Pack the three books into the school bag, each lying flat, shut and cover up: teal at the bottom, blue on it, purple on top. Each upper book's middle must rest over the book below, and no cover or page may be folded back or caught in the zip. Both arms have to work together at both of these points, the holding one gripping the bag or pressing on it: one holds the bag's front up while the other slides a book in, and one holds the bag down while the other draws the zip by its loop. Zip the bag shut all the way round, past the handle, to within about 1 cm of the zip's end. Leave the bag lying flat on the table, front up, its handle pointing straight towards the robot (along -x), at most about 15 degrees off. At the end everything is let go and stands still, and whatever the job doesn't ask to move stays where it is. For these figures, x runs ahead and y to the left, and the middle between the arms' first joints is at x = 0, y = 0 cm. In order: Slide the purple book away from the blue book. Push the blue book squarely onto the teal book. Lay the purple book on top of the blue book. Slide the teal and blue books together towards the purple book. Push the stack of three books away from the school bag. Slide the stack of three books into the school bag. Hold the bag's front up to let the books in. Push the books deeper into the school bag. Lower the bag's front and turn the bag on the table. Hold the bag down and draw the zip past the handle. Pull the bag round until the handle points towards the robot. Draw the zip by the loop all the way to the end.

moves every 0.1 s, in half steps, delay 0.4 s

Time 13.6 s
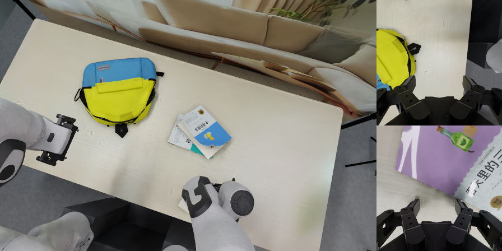C577 R542746243501600510401500516064e509588195 L409674278500600500470500405085e373591166

R490492455499504498500
R490492463
R492492463
R492492465500502498500
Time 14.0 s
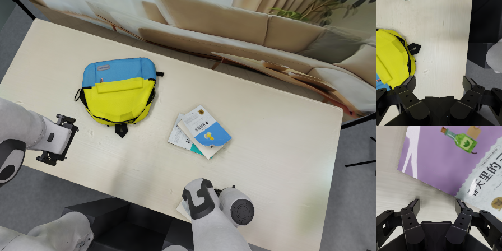C577 R541746237501599510401499517064e508588192 L409674278500600500470500405085e373591166

R492494463
R493494461499502498500
R494494464
R495494468
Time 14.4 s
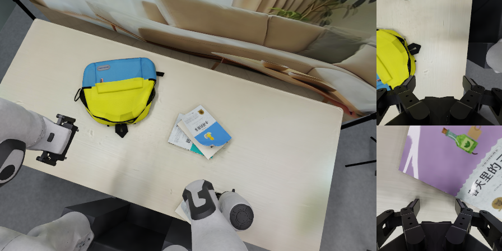C577 R541746234501599510402499520064e507587191 L409674278500600500470500405085e373591166

R494494474
R495494478
R494494480
R494494482
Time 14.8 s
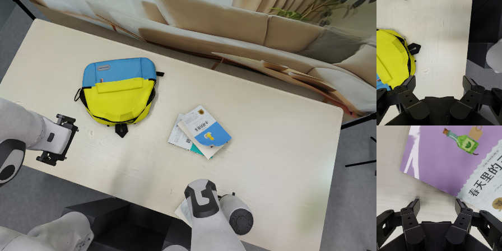C577 R541745232502599510402499521064e507587191 L409674278500600500470500405085e373591166

R494494482
R494494482
R494494482
R494494482
R496494483
R497496487
R499498494
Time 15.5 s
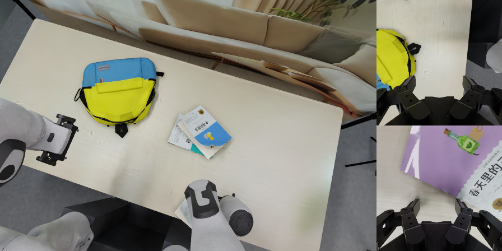C577 R541745231502599510402499521064e507587191 L409674278500600500470500405085e373591166

hold
hold
hold
R507482504500500500521 L526508510500494498500
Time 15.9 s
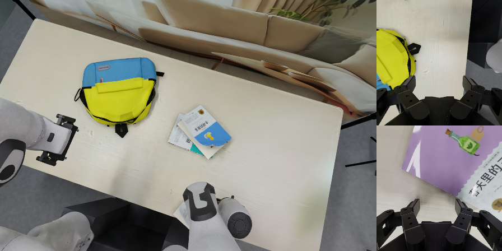C577 R540745229502600510402500521064e505586190 L409674278500600500470500405085e373591166

R513462507500500500521 L555516521500488498500
R517446508500502502518 L581522530500484498500
R518438504501504504510 L599530534499480498500
R517434498501508504500 L608532540497480495500
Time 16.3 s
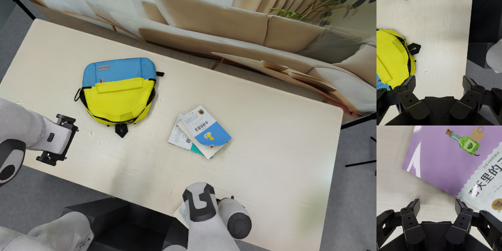C577 R540745229503600510402501521065e504586189 L410674278500600500470500404085e373591166

R517436496501508504500 L607532542497478495500
R515446487500516510500 L607532544495478495500
R515456481501524515500 L607532544495478495500
R516462477502530519500 L607532544495478495500
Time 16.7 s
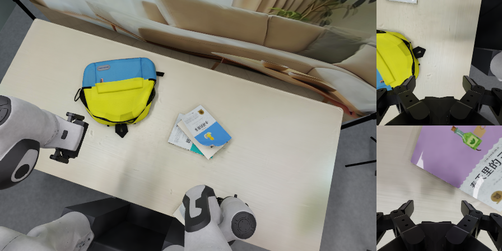C577 R543739230503599511402501520085e498584184 L418676281501600502477502403085e375589170

R516468477504534519500 L609532544497478495500
R517470481505534522500 L609532544497478495500
R516470485505536522500 L609532542497478495500
R517468490507536522500 L609532542496476493500
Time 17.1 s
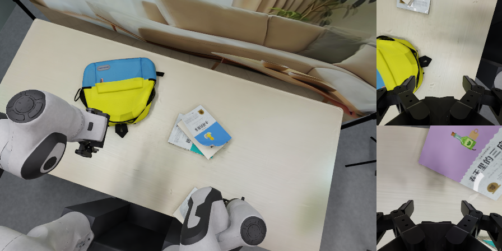C577 R545732229501599512404497527085e489583178 L432680286502600502486503401085e380585180

R519468490509536523500 L611532543496476493500
R518466492509536523500 L609532542496476493500
R519466490509536523500e485500494 L611534543498478493500
R516466492509536523500e486500497 L611534543498478493500
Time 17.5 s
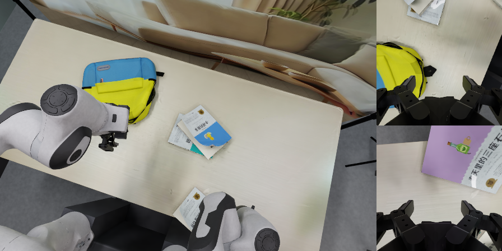C577 R548729224495599513410490541085e485582174 L445684291503600503496503400085e385583191

R518466492509536523500 L609534544497478495500
R516466492507536522500 L606534546499478498500
R516466494507536524500 L606534548499478498500
R518466492509536525500 L606534548500480498500
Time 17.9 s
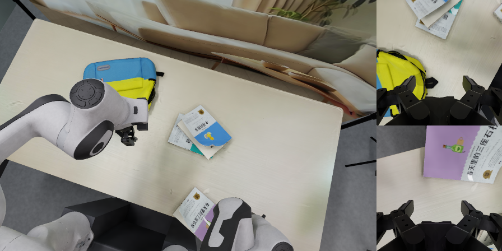C577 R551726221490598518419481555085e484582173 L459687296506600503507503400085e391582202

R517470488511534523500 L608536548500480498500
R516474485513532524500 L608536548500480498500
R514476483515532524500 L608536548501480496500
R509484480521526525500 L607538550501478496500
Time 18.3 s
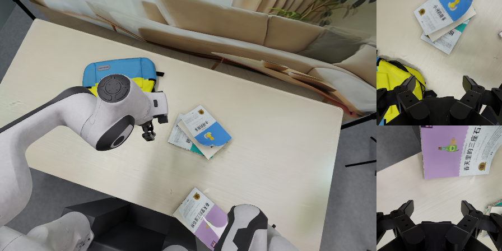C577 R553722217485596523431473567085e482583172 L472691301508600503517502401085e396584214

R506492475527520525500 L607538550501476496500
R505500470531516524500 L607540550501476496500
R506508466534512522500 L607540550501476496500
R504514464536510523500 L607540552501474496500
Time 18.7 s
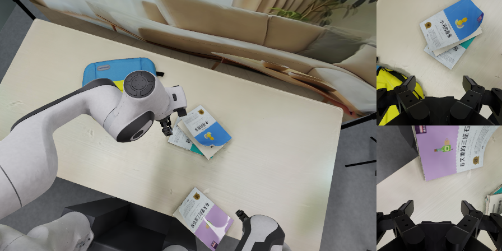C577 R555720213481593530444464575085e483582171 L486695306509599504526502404085e402588224

R504518464536510523500 L604540554501474496500
R508518465537510525500 L604540554503474497500
R511518464537510525500 L604542554503474497500
R513520464538508523500 L604542554502476499500
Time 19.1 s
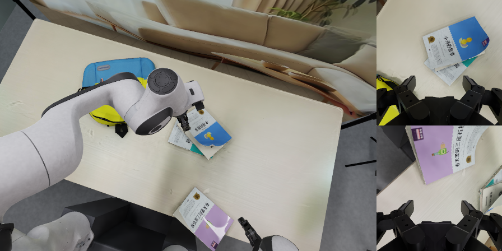C577 R555720208476587544454450574085e486582170 L499699311511599505537501407085e409593234

R516522461536508523500 L606542554502476499500
R516522459536510523500 L604542554502474499500
R515524456536510523500 L603540551502474499500
R509526455540510524500 L594552547502476500500
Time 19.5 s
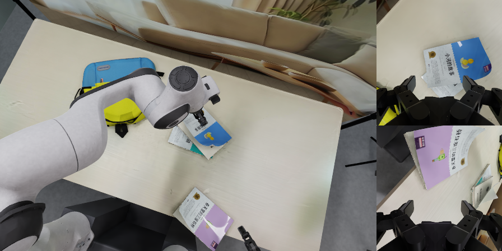C577 R554722202472576558463435566085e495582168 L513704316513599507548500412085e417601242

R501532451541510524500 L586566543502480500500
R500532455536508523500 L569566537501484502500
R485540457536506521500 L553580529501488502500
R472542462537504519500 L540588522503492503500
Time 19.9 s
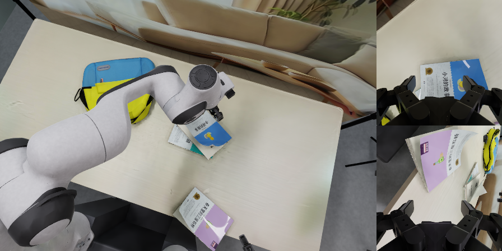C577 R554724196469563571472423557085e509584165 L526709321514599509558499418085e426611247

R459546464539504519500 L531594516503494503500
R448550461540504520500 L525568516
R442554457540504520500 L523540516
R442552457537502519500 L519514517506498499500
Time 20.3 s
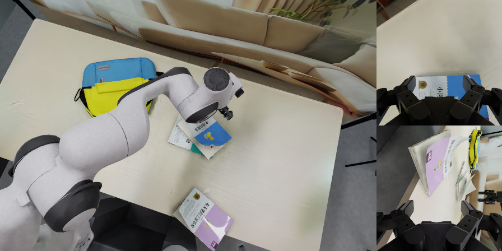C577 R551728190468548582481412544085e524590161 L535719324514599509563498422085e433622250

R455542463529500515500 L516500518506498499500
R461536464525496514500 L515496516506498499500
R465528467521496513500 L511500513
R467524467520494513500 L510504511
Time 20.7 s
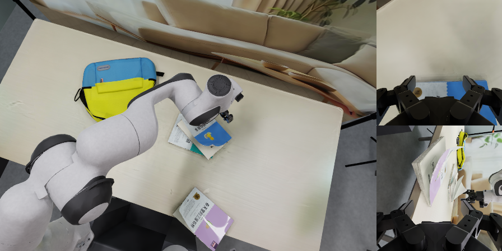C577 R543733187469531590488405528085e537599154 L536729323513599508564498423085e437628252

R469520468518496510500 L510504511
R472518469516496510500 L510504511
R474516469516496510500 L510504511
R476514470514496510500 L510504511
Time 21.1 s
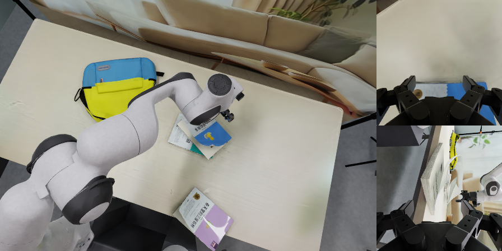C577 R537738185469519593492402518085e547608148 L537728324514599509564498423085e437629252

R476514472514496510500 L508504510
R476514472512496509500 L508506508
R479512475512494509500 L507506506
R483508475508494508500 L505504505
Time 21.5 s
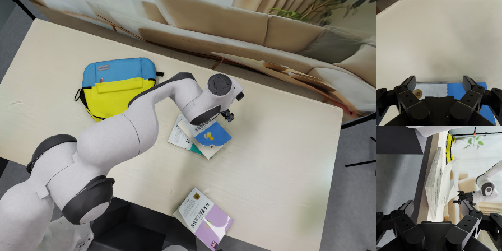C577 R534740183469513594494401512085e551614145 L537728324514599509564498423085e437629252

R489506477507494506500 L503502505
R491504479507494506500 L503502505
R491502479505494505500 L503502505
R491502479505494505500 L501502502
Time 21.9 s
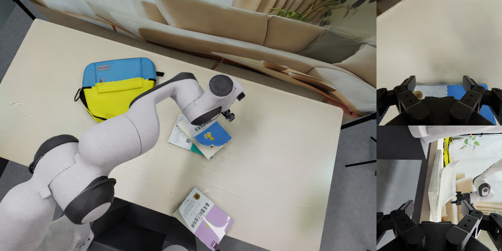C577 R532742182470509595496400508085e553618142 L538728325513599510564499423085e438630252

R491502479504494507500
R491502479504494507500
R491500479504494507500
R490500481504494507500
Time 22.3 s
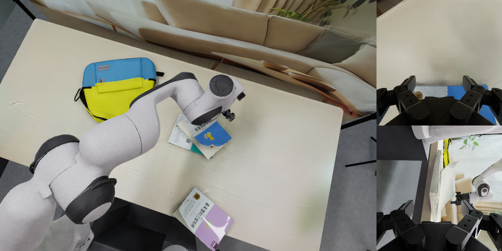C577 R532742182470508595496400507085e553619142 L538728325513599510564499423085e438630252

R490500481504494507500
R490502481504494507500
R490502481504494507500
R490502481504494507500
R481500495508492508500 L493528502
R471498510512492511500 L487554501
R466500523515492514500 L484574500500498500500
R463502532515492514500 L482580498
R469502526512492511500 L485560494
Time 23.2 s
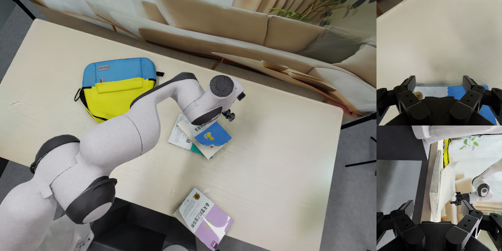C577 R532742182469508595496400507085e553619142 L538729325513599511565500424085e438631252

R474506523508494508500 L489546493
R479506520507496506500 L492534492
R484504515505496503500 L493522494
R486508517 L493520494
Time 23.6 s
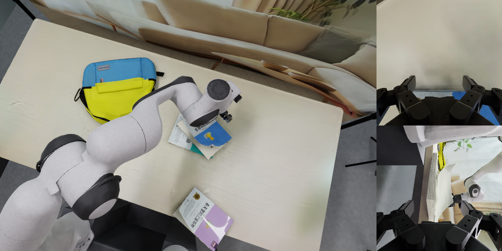C577 R529742186467501594500400502085e555622142 L537739326513599511565500424085e439634254

R488510518 L493520494
R489512514 L495514497
R490514516 L495514497
R490518516 L495512497
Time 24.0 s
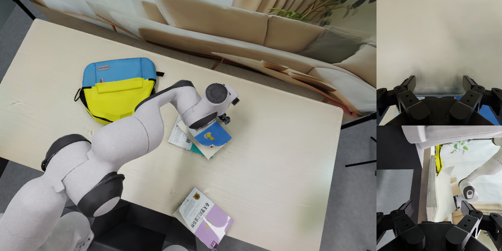C577 R526742189465498594502400498085e557625142 L536744326513599511565500424085e440637254

R490520518 L497512497
R490518514 L497514497
R491518510 L497516497
R492518506494500501500 L497516497
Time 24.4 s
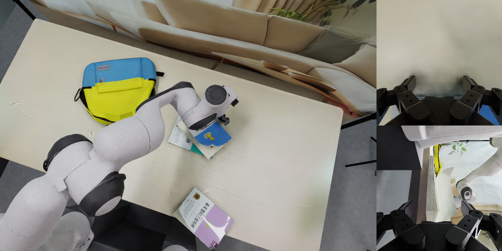C577 R525742191465496593502400496085e558626142 L536747326513599511565500424085e440638255

R493516502494500501500 L497516497
R493516502494500501500 L497516497
R493516502494500501500 L496516499
R493516502494500501500 L496516499
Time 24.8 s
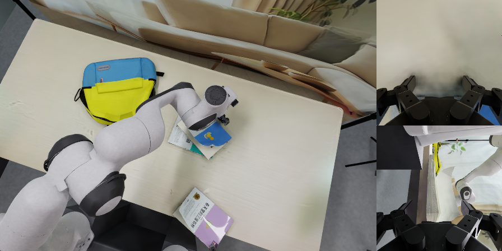C577 R525742192465495594502400495085e558627142 L536747326513599511565500424085e440639255

R493514502 L496516499
R493514502 L496516499
R493514502 L497516497
R493514502 L496516499
R493514502 L496516499
R494512501 L496516499
R496508501 L496516499
R496506499 L496516499
R499504498 L497516497
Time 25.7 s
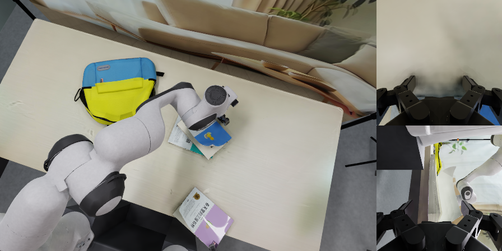C577 R525743193466496594502400496085e558627142 L536747326513599511565500424085e440639255

R499504498 L497516497
R499504498 L496516499
R499504498 L496516499
R499504498 L496516499
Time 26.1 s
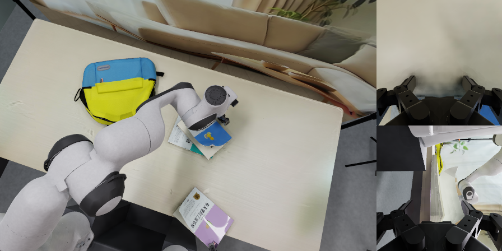C577 R524744193465497594502400498085e559627142 L536747326513599511565500424085e440639255

R499504498 L496516499
R499502498 L496516499
L496516499
L496516499
L496516499
L496516499
R500500498500500500460 L497498497500496500500
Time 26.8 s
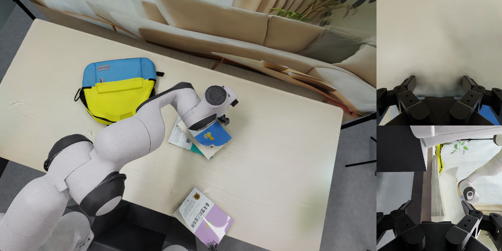C577 R524744193465497594503400498085e559627143 L536747326513599511565500424085e440639255

R500500498502500500460 L495480497
R500500498502500500460 L488482491500492500500
R502500499502500500460 L480482487500490500500
R502500499502500500460 L473484485498486500500
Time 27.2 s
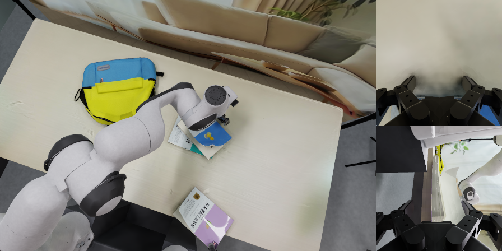C577 R524744193465498594503400498083e559627143 L536747326513599511565500424085e440639255

R502500499500500500460 L463486483498484501500
R502500499500500500460 L454486485498480501500
R502498499500500500465 L446486485497478503500
R502498499500498500474 L442488484495478503500
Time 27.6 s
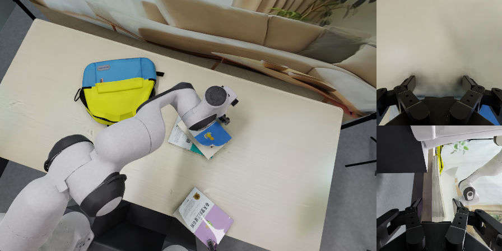C577 R524744193465498594503400498049e559627143 L536747326513598512568500427085e440639254

R502498499502498500483 L438488483495478505500
R517494498500498498488 L438488483493478504500
R530490497497498495488 L439488481493478502500
R545490494497494495488 L437488479493476502500
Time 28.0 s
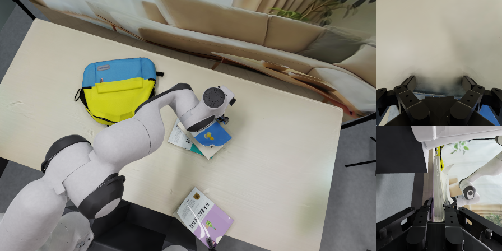C577 R524745193465498594503400499014e559627143 L533747326512598514574500433085e440636254

R558488491499490498490 L438488477491476502500
R569486488498486500490 L438488475491476502500
R573484487500484502490 L439490473491476502500
R576484485500482502490 L441488472491476502500
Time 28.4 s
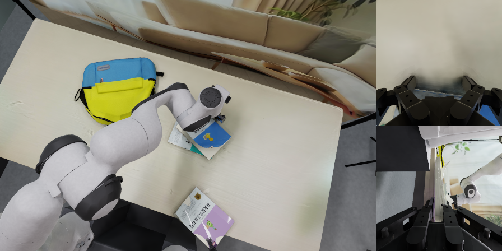C577 R524745192464499593501400499012e559627144 L529747327509598515581501441085e439633253

R570484484501482502490 L443488472491478502500
R553484484501484502490 L449488471492482500500
R543484484501484502490 L453488472492484500500
R535486484501486502490 L456488471492484500500
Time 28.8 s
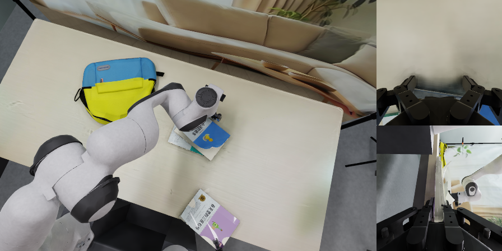C577 R532746191460501592499400501012e559626146 L523747327507599515587501450085e438631252

R530488485501486504490 L457488471492486500500
R526488486503488505490 L461488472492488500500
R526490488503488505490 L459488472492486500500
R524494487503488505490 L459488472492486500500
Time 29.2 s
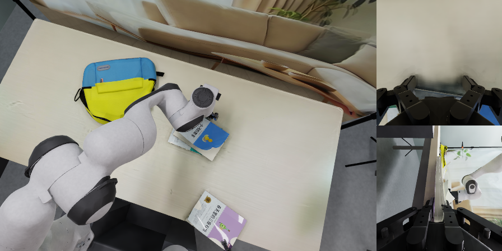C577 R539745190455502589498400501012e560626148 L519747327506599514590501457085e437628251

R524496487503488505490 L457488471492484500500
R520496486503490505490 L462488470494486501500
R515496487503490505490 L468488472494490501500
R511494488503492505490 L472488473494494499500
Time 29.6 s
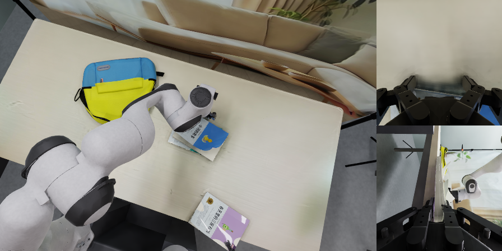C577 R543745190453502588498400501012e560626149 L517747327505599514592501462085e437627251

R507494489501492504490 L475488474494496499500
R507494489501494504490 L477490474492496498500
R507494489501494502490 L477488474492496498500
R507494489501494502490 L477488474492496498500
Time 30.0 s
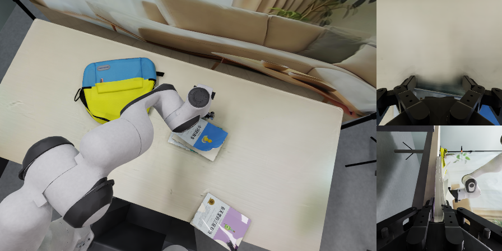C577 R544745189451502587499400501012e561627149 L514747326504599514594501466085e436626250

R507494489501494502490 L477488474494496499500
R507494489501494502490 L479488475494496501500
R507494489501494502490 L479488475494496501500
R504494491501494504490 L479488475494496501500
R504494493 L479488475492496500500
R501494494 L479488475492496500500
R499494496 L479488475492496500500
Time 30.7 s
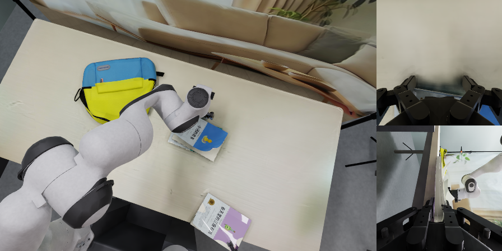C577 R545745189450501587499400501012e561627149 L514747326504599514594501466085e436625250

R497494497 L479488475492496500500
R497494497 L479488475492496500500
R497494497 L481490477494498501500
R496494499 L484492480
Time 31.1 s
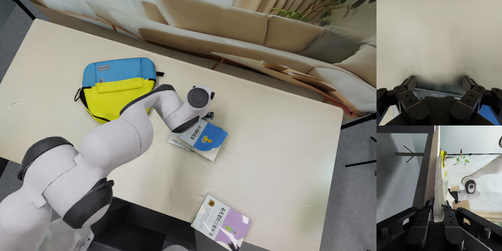C577 R546745188448502585499400501012e561628149 L514747326504599514594501466085e436625250

R496494499 L489494487
R498494500 L492498490
R498494501 L495498495
R498494501 L497500495
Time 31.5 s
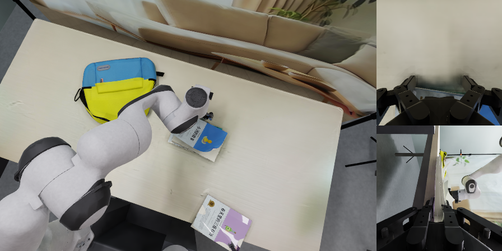C577 R546745188448501585499400501012e561628149 L513746324504599512595500469085e436623250

R498494501 L497500495
R498494501 L499500498
R498494501
R498494501
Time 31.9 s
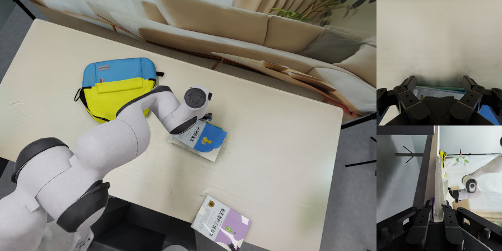C577 R546745188448501585499400501012e561628148 L512746323504599512595500469085e435622249

R498496501
R498496501
R500496502
R500496502
R500496502
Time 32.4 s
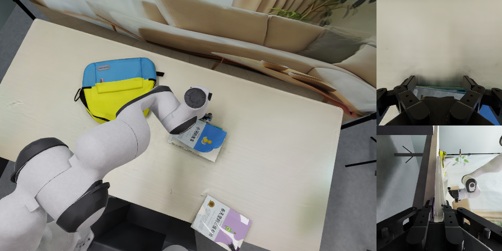C577 R546745188448501586500400501012e561628148 L512746323504599512595500469085e435622249

R500496502
R500496502
R500496502
R500496502
